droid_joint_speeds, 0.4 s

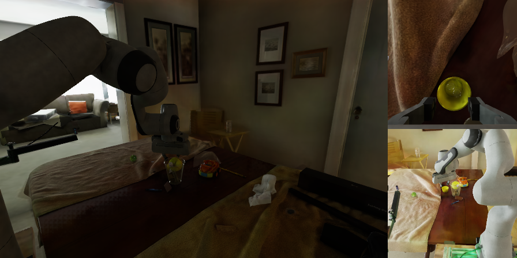R joints 8 57 23 -86 -30 137 54, 619 321 67, 0 0 -100, 56 -83 0, 43. Camera 117 -427 480, 64 72 -27, 75 -66 0

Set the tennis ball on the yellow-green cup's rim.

[-0.19, -0.29, 0.11, -0.35, -0.19, 0.07, -0.58, 0.20]
